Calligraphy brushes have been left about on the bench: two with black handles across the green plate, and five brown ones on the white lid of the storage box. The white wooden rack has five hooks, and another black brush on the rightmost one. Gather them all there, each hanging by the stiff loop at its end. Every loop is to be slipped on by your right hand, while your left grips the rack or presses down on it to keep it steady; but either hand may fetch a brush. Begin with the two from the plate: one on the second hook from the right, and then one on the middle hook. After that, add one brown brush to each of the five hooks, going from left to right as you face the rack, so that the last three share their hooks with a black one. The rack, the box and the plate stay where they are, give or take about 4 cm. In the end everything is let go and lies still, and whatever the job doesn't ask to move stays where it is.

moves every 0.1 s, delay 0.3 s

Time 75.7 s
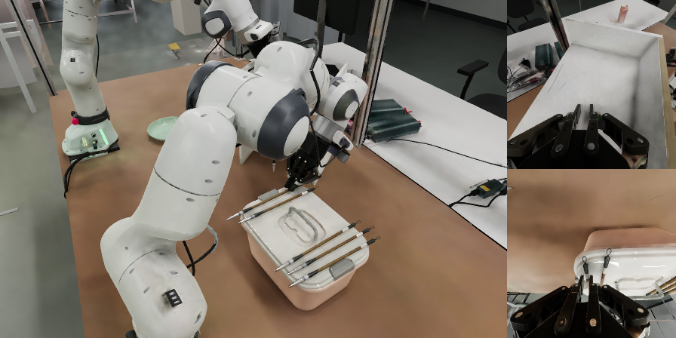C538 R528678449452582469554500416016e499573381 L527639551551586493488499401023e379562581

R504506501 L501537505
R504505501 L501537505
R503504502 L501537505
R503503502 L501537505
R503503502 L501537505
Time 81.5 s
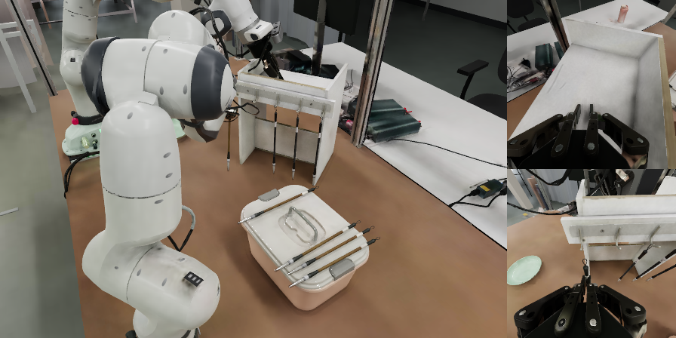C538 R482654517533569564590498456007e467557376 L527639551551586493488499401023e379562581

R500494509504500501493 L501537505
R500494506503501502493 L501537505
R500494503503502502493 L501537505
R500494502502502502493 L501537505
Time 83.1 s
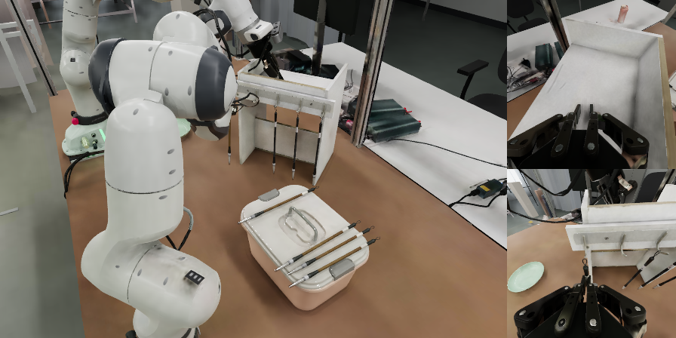C538 R482654521533565569590501456007e468559378 L527639551551586493488499401023e379562581

L501537505
L501537505
R500501498 L501537505
R500501498 L501537505
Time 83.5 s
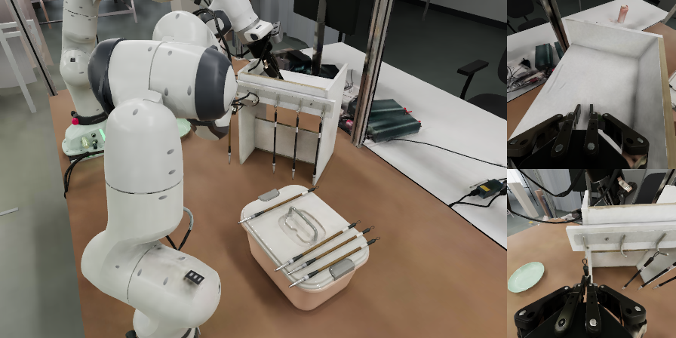C538 R482653521533565569590501456007e468558378 L527639551551586493488499401023e379562581

R500501498 L501537505
R500501498 L501537505
L501537505
L501537505
L501537505
L501537505
L501537505
R502501504 L501537505
R504503507 L501537505
R504504509 L501537505
R504505512 L501537505
R504506514 L501537505
R503507515 L501537505
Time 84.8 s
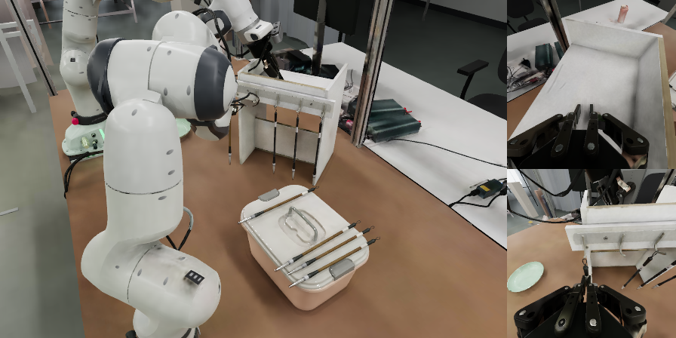C538 R483653521533565568590501456007e468558378 L527639551551586493488499401023e379562581

R503508517 L501537505
R503509518 L501537505
R504509518 L501537505
R504509519 L501537505
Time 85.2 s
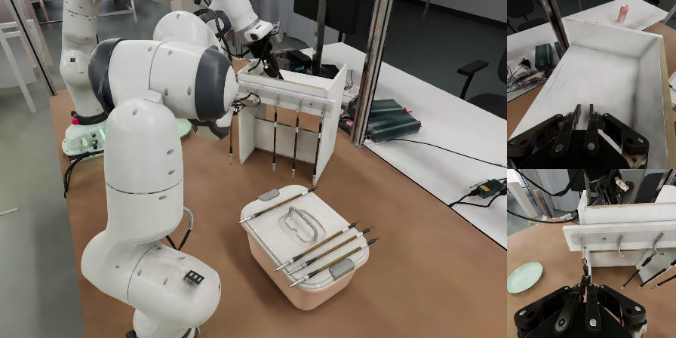C538 R483654521533565568590501456007e468559378 L527639551551586493488499401023e379562581

R504509519 L501537505
R503509519 L501537505
R503509519 L501537505
R503509520 L501537505
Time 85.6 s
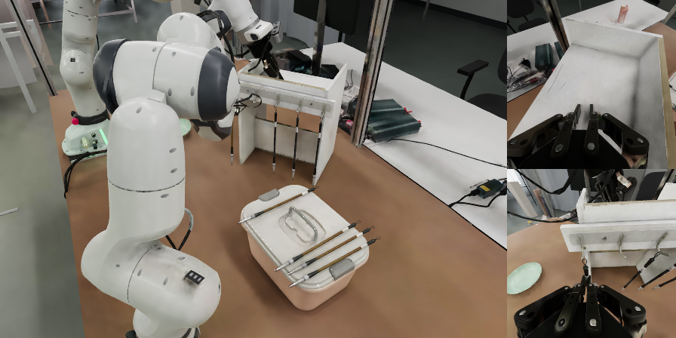C538 R484655523533565568590501456007e469560380 L527639551551586493488499401023e379562581

R503508518 L501537505
R502507516 L501537505
R502506514 L501537505
R502505513 L501537505
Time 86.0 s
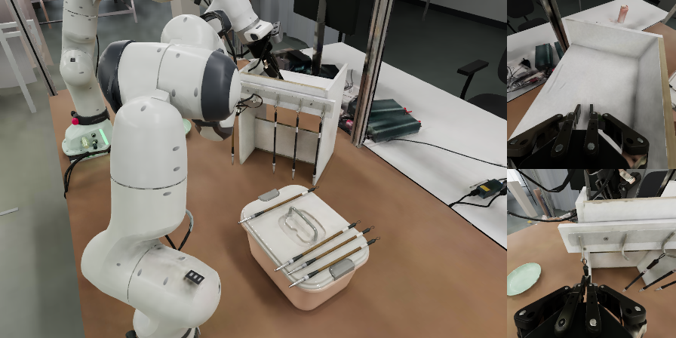C538 R485656525533565568590501456007e470561382 L527639551551586493488499401023e379562581

R503505513 L501537505
R503505512 L501537505
R503505511 L501537505
R502504508 L501537505
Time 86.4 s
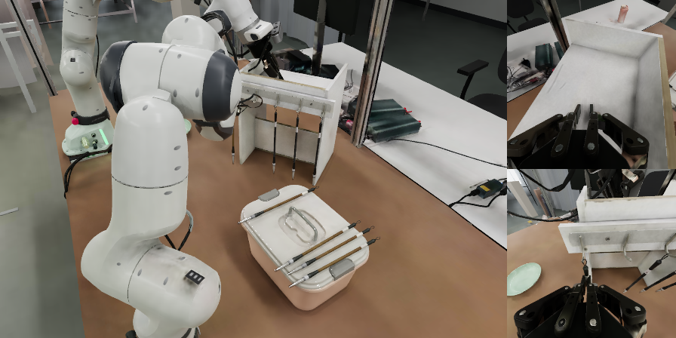C538 R485656525533565568590501456007e470562383 L527639551551586493488499401023e379562581

R500502505 L501537505
L501537505
R499498499 L501537505
R499497498 L501537505
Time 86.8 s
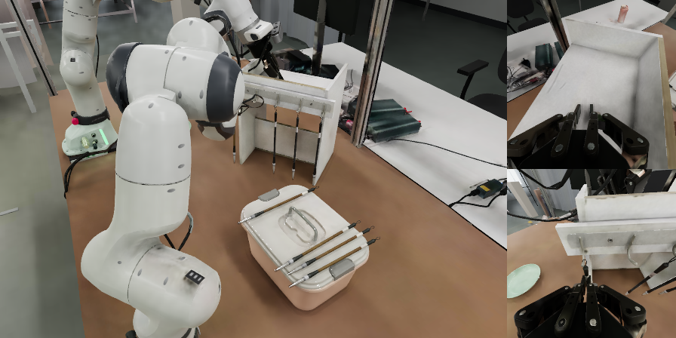C538 R486658528532565569590501456007e471563385 L527639551551586493488499401023e379562581

R500498497 L501537505
R500498497 L501537505
R500498497 L501537505
R500498497 L501537505
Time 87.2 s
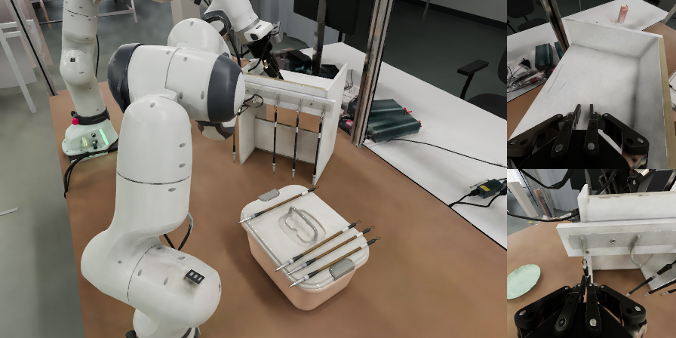C538 R485658529533565569590501456007e471563385 L527639551551586493488499401023e379562581

R500498497 L501537505
R500498497 L501537505
R500499497 L501537505
R500499497 L501537505
R500500496 L501537505
R500501496 L501537505
R500501497 L501537505
R500501498 L501537505
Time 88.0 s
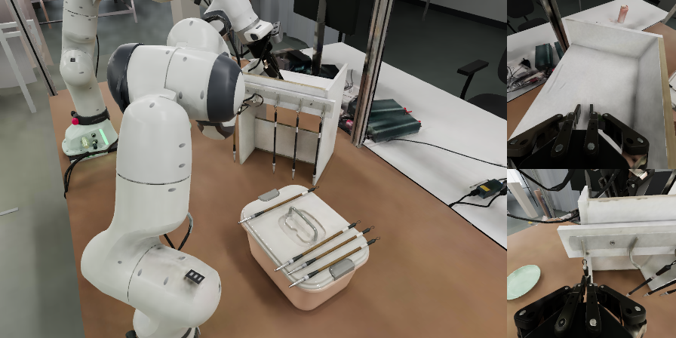C538 R485657529533565569590501456007e471563385 L527639551551586493488499401023e379562581

L501537505
L501537505
L501537505
L501537505
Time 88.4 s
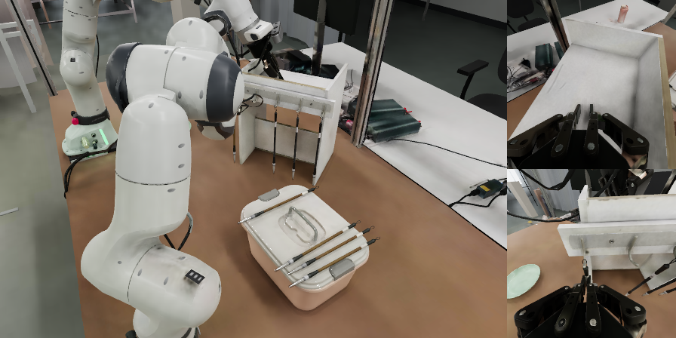C538 R485658528533565569590501456007e471563385 L527639551551586493488499401023e379562581

R501500500500500500514 L501537505
R501500500500500500509 L501537505
R500500500500500500509 L501537505
L501537505
L501537505
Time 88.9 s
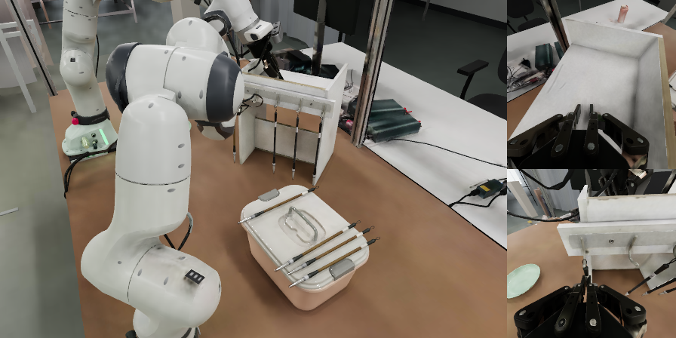C538 R485658528533565569590500456017e471563385 L527639551551586493488499401023e379562581

L501537505
L501537505
L501537505
L501537505
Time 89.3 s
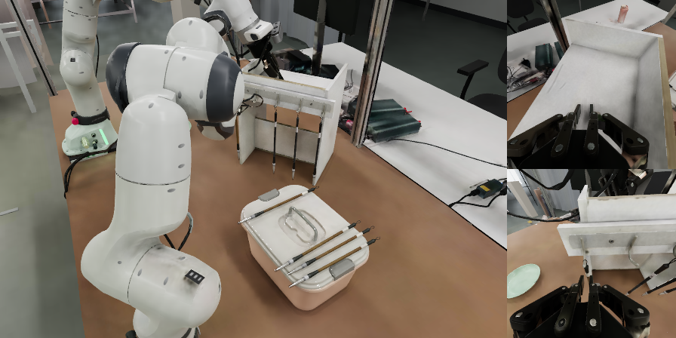C538 R485658528533565569590501456016e471563385 L527639551551586493488499401023e379562581

L501537505
R500501488497501501500 L501537505
R500501477495503502500 L501537505
R506503464490507505500 L501537505
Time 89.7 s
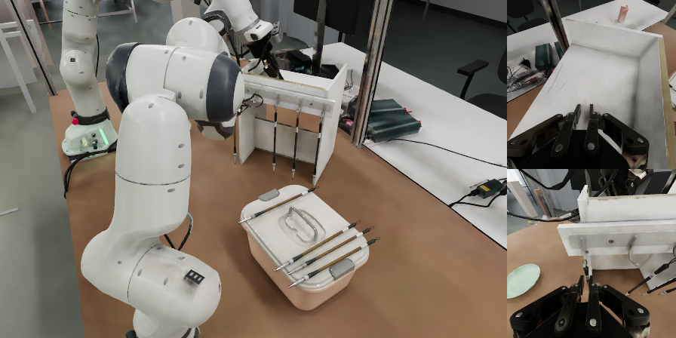C538 R485658528533565569590501456016e471563384 L527639551551586493488499401023e379562581

R512504456487510507500 L501537505
R512503461488509506500 L501537505
R515503460488509507500 L501537505
R518505459487510509500 L501537505
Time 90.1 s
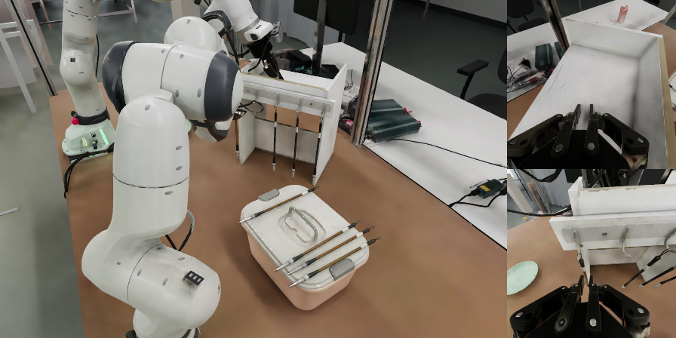C538 R487659521533572561587501451016e470561381 L527639551551586493488499401023e379562581

R516504467489509508500 L501537505
R519503466489509509500 L501537505
R521503465488510510500 L501537505
R518501471490508509500 L501537505
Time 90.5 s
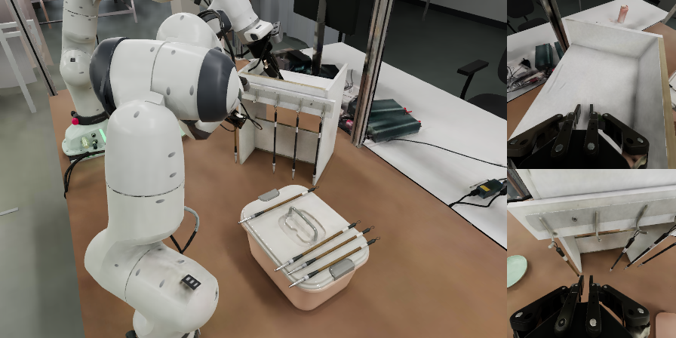C538 R493662508532583545581500441016e469557375 L527639551551586493488499401023e379562581

R520499470490508510500 L501537505
R521499468489509511500 L501537505
R519499472491508510500 L501537505
R521498471491508510500 L501537505
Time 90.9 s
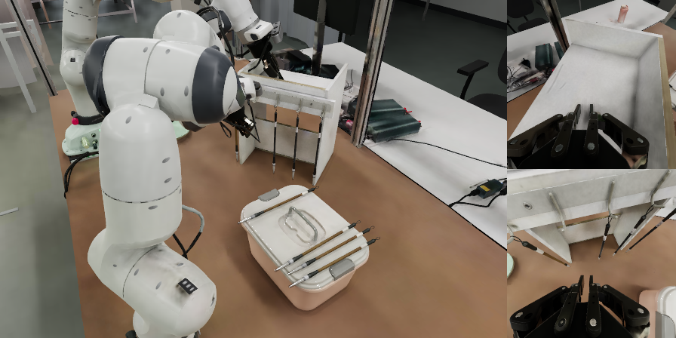C538 R498663499528590533576500435016e469556371 L527639551551586493488499401023e379562581

R522497470490509512500 L501537505
R520497475491508511500 L501537505
R523495475491508512500 L501537505
R525494475491508514500 L501537505
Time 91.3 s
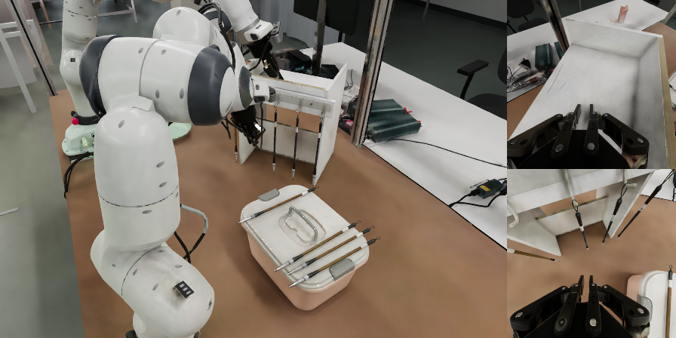C538 R504665487520596519570500428016e469555369 L527639551551586493488499401023e379562581

R523494479493507513500 L501537505
R527493479492507513500 L501537505
R528494477491507514500 L501537505
R525495482493506513500 L501537505
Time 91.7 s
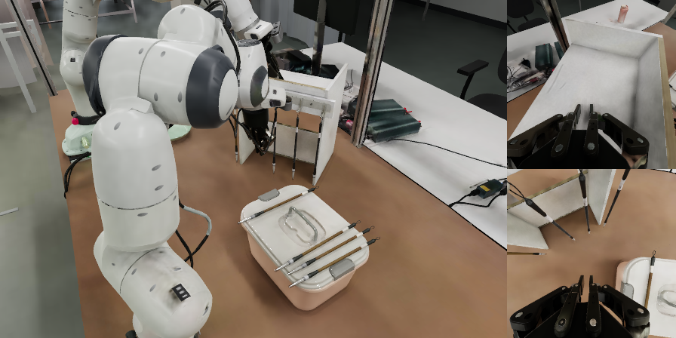C538 R510666476508599506564499423016e471554367 L527639551551586493488499401023e379562581

R527497483493506515500 L501537505
R529500481492506517500 L501537505
R527500486493506515500 L501537505
R531502486492506516500 L501537505
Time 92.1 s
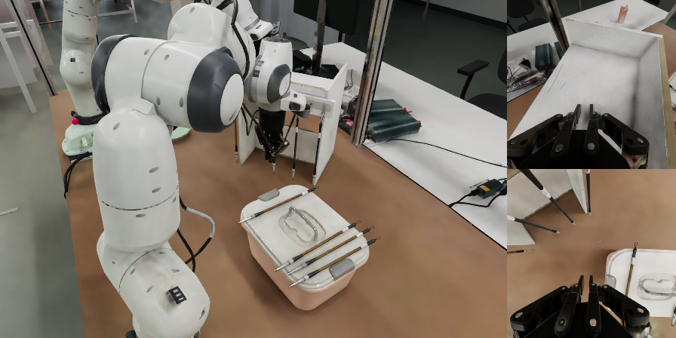C538 R516665465496600496560499420016e474555366 L527639551551586493488499401023e379562581

R532503484491505517500 L501537505
R528503490492504515500 L501537505
R531505490492504516500 L501537505
R530506490492504516500 L501537505
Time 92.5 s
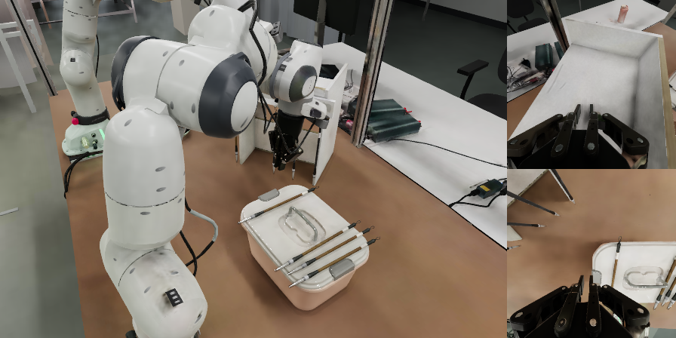C538 R523665455480597485556499417016e480557368 L527639551551586493488499401023e379562581

R529506491493504515500 L501537505
R528511495494504513500 L501537505
R524513500495503510500 L501537505
R520514503496503508500 L501537505
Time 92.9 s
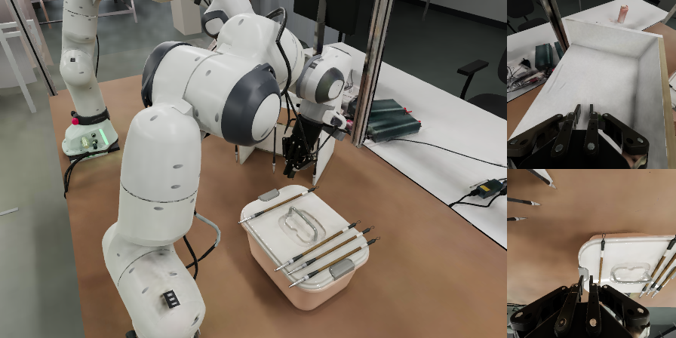C538 R529665447465591476554499416016e488561371 L527639551551586493488499401023e379562581

R518513505497502506500 L501537505
R517511505498502505500 L501537505
R517510505498502504500 L501537505
R517510504498502504500 L501537505
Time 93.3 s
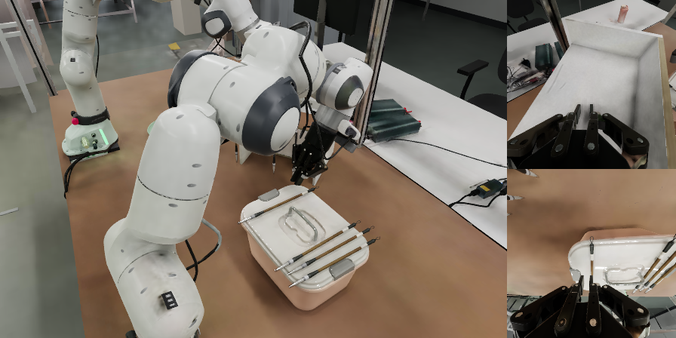C538 R532669443456585472553500415016e496567375 L527639551551586493488499401023e379562581

R517510504498502503500 L501537505
R517510504498502503500 L501537505
R515509505 L501537505
R514507506 L501537505
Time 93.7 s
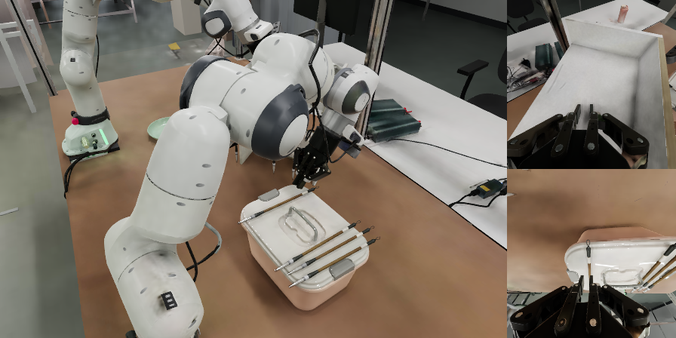C538 R534670442453583470553500415016e499569376 L527639551551586493488499401023e379562581

R513506507 L501537505
R512505507 L501537505
R512504507 L501537505
R510504506 L501537505
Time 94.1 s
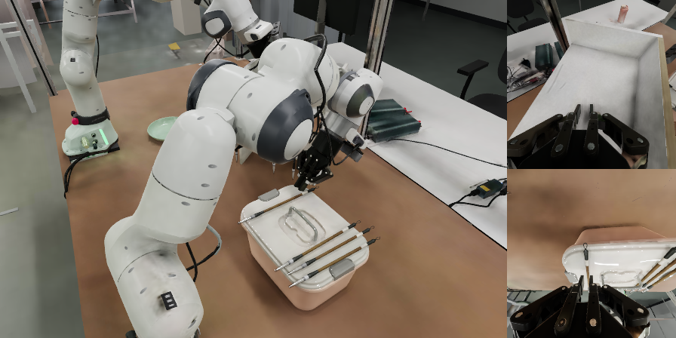C538 R535671442451581469553500415016e501571377 L527639551551586493488499401023e379562581

R507504505 L501537505
R503502504 L501537505
R501501502 L501537505
L501537505
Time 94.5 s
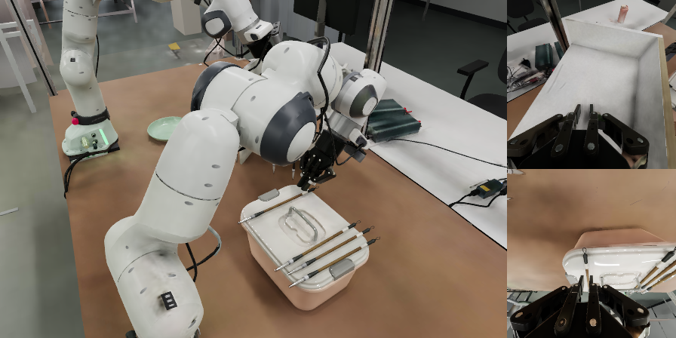C538 R537672443450582470552501415016e502573378 L527639551551586493488499401023e379562581

L501537505
R499499499 L501537505
R499499498 L501537505
R499499498 L501537505
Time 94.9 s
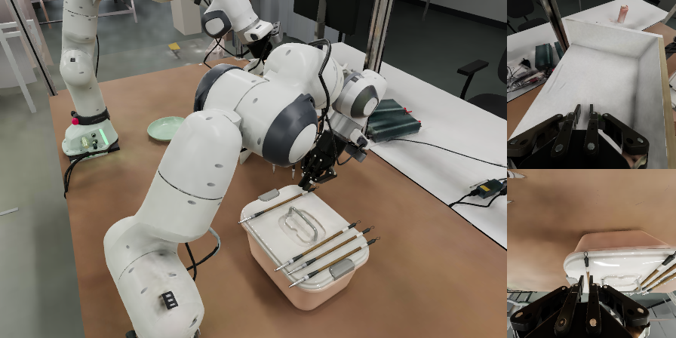C538 R538672444450582470552501415016e503574379 L527639551551586493488499401023e379562581

R499499498 L501537505
R499499498 L501537505
R499499498 L501537505
R499499498 L501537505
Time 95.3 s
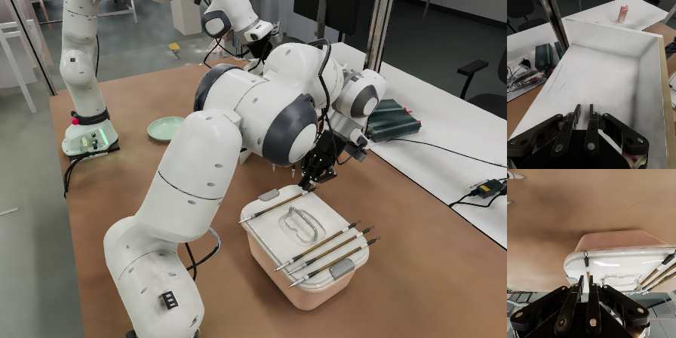C538 R538672444450582470552500414016e502574379 L527639551551586493488499401023e379562581

R499499498 L501537505
R499499498 L501537505
R499499498 L501537505
R499499498 L501537505
L501537505
L501537505
L501537505
L501537505
L501537505
L501537505
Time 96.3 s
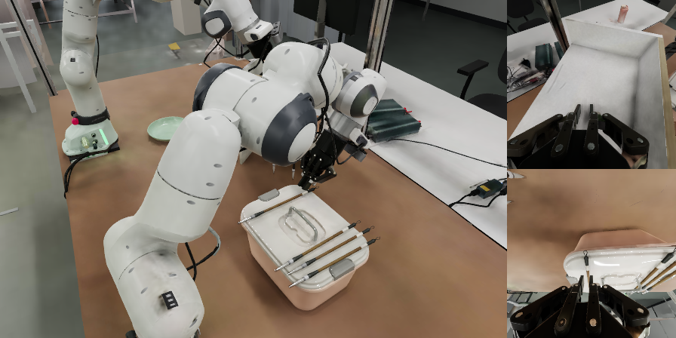C538 R537672444451582470552500414016e502573379 L527639551551586493488499401023e379562581

L501537505
L501537505
R501507500 L501537505
R500513500501499500500 L501537505
R500518501 L501537505
R501520502 L501537505
R502520503 L501537505
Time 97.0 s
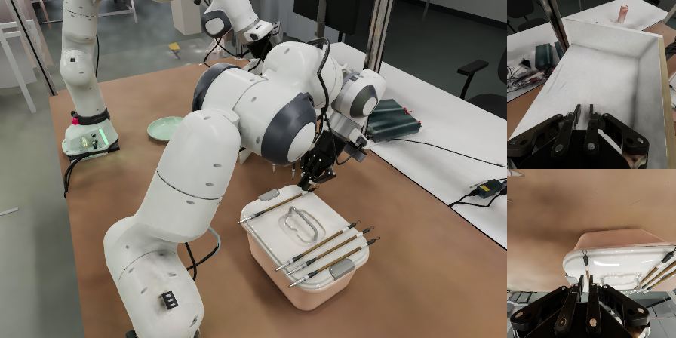C538 R537673443450581470552500414016e502573379 L527639551551586493488499401023e379562581

R503519503 L501537505
R503517504 L501537505
R504516505 L501537505
R504514505 L501537505
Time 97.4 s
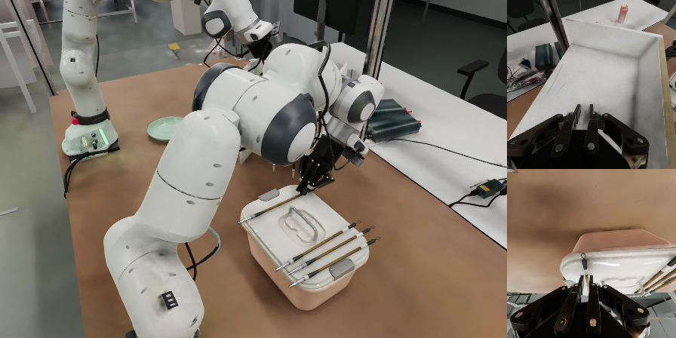C538 R536676442451581469552499414016e502573379 L527639551551586493488499401023e379562581

R504513505 L501537505
R504512505501498500484 L501537505
R504512505501498500484 L501537505
R504512505501498500487 L501537505
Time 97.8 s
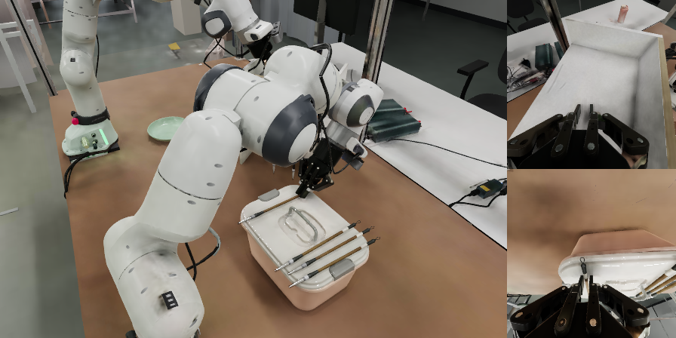C538 R536678442451581469551499414016e502574379 L527639551551586493488499401023e379562581

R504512505501499500493 L501537505
R504512505501499500493 L501537505
R504512505501499500493 L501537505
R504511505 L501537505
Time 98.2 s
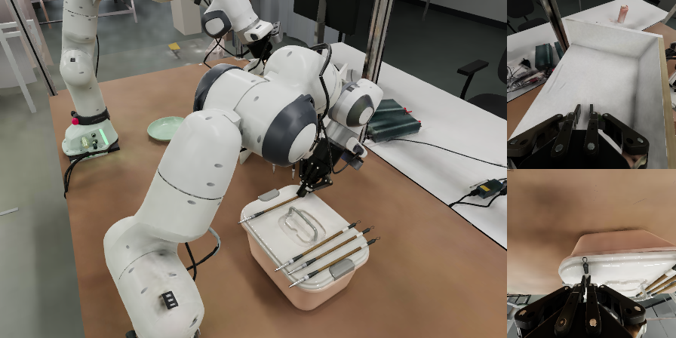C538 R536678442451581469552499414007e502574379 L527639551551586493488499401023e379562581

R504511505 L501537505
R504511505 L501537505
R504511505 L501537505
R504502505 L501537505
R504494505 L501537505
R502483507502499499493 L501537505
R499473509 L501537505
R488458518505500496493 L501537505
R476444525506501493493 L501537505
R463440536509502489493 L501537505
R455441543512502486493 L501537505
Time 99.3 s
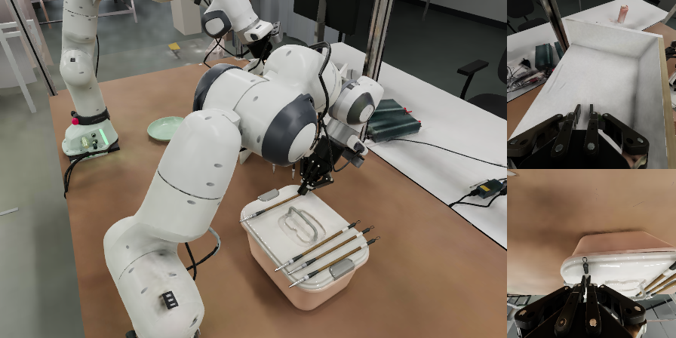C538 R537675444452583471552500415007e500572378 L527639551551586493488499401023e379562581

R454454541513501485493 L501537505
R457466536513500486493 L501537505
R463476529511500488493 L501537505
R467483528512500488493 L501537505
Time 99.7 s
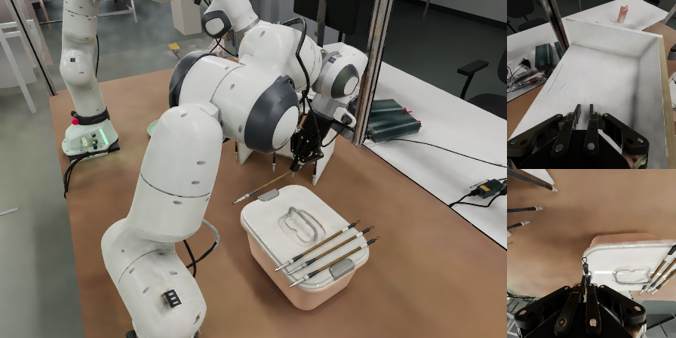C538 R528660458464591480553502415007e491565376 L527639551551586493488499401023e379562581

R469486530513499487493 L501537505
R475489523511499489493 L501537505
R474489524512497487493 L501537505
R476490526513496485493 L501537505
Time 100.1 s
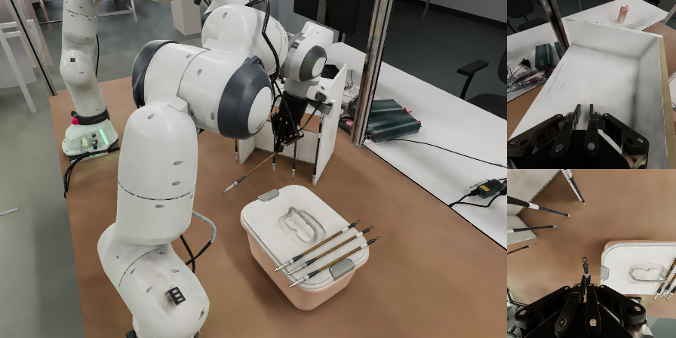C538 R519655469478597491556505418007e481559372 L527639551551586493488499401023e379562581

R475491529514494483493 L501537505
R474492529515493482493 L501537505
R476493527516493482493 L501537505
R478494525516493482493 L501537505
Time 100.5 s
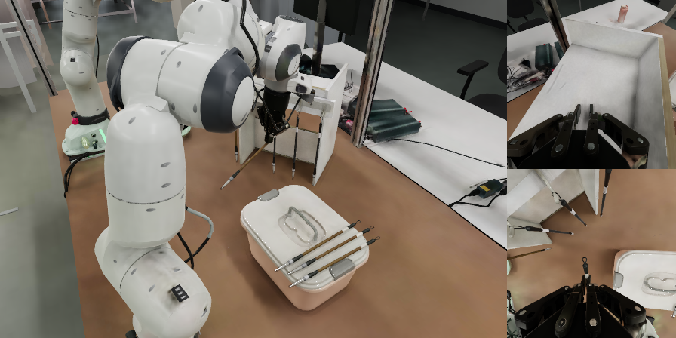C538 R512653480492600504562508422007e474556369 L527639551551586493488499401023e379562581

R481494523516492482493 L501537505
R483495522516492483493 L501537505
R484495520516491483493 L501537505
R486495520516491484493 L501537505
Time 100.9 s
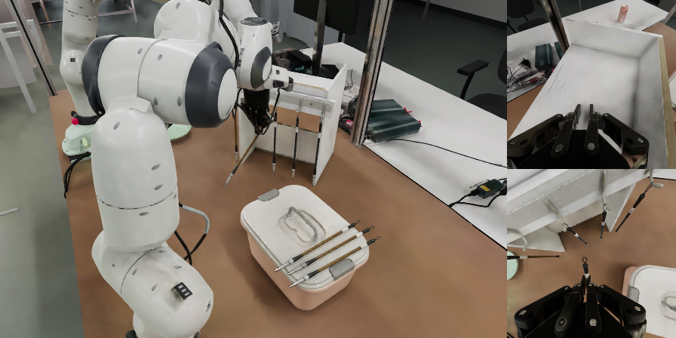C538 R506653491510597521571508430007e469554367 L527639551551586493488499401023e379562581

R487495519517491485493 L501537505
R488494519517491485493 L501537505
R490494518517491486493 L501537505
R492494517516491487493 L501537505
